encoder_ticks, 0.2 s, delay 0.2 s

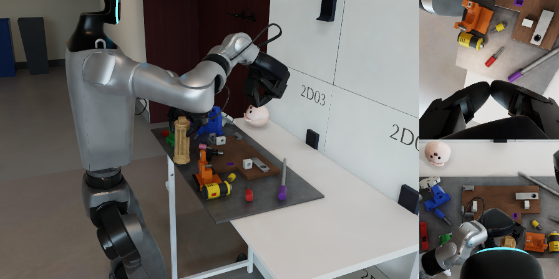R joints -66 -60 49 -11 -33 42 65, 332 -162 221, -23 -7 -97, 94 26 -24, 0, tips -13 84 121, -12 91 121, -50 44 58. L joints -28 30 -47 -36 36 32 -43, 190 -17 122, -42 -27 -87, 56 -83 -1, 34, tips 10 63 124, 12 105 131, 46 41 54. Camera -90 -920 514, 34 85 -40, 93 -37 1
1294,1364,2604,1918,1670,2526,2792,0,-13,84,121,-12,91,121,-50,44,58,1733,2394,1513,1644,2455,2409,1556,34,10,63,124,12,105,131,46,41,54

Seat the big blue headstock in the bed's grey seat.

1294,1364,2604,1918,1670,2526,2792,0,-13,84,121,-12,92,121,-50,44,58,1765,2362,1421,1540,2665,2640,1504,0,10,63,124,12,105,131,46,41,54
